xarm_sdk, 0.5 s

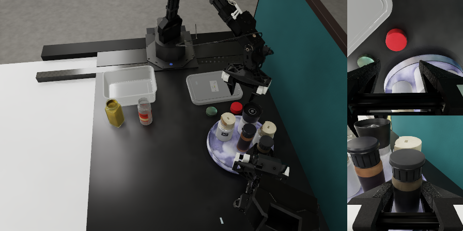R 225 -83 69, 43 89 -12, 90 -43 0, 34. L 210 118 91, 1 -5 -100, 79 -61 4, 58. Camera -98 -466 815, 7 59 -81, 99 -12 0
right.set_servo_cartesian([225.0, -83.3, 69.2, -179.7, -82.8, 64.0])
right.set_gripper_position(496)
left.set_servo_cartesian([210.1, 117.8, 90.6, 177.8, 1.7, 52.0])
left.set_gripper_position(837)

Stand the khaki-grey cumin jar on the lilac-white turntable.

right.set_servo_cartesian([227.2, -79.8, 60.4, -185.1, -83.2, 69.6])
right.set_gripper_position(343)
left.set_servo_cartesian([207.8, 124.6, 62.0, 180.0, 0.5, 52.1])
left.set_gripper_position(850)
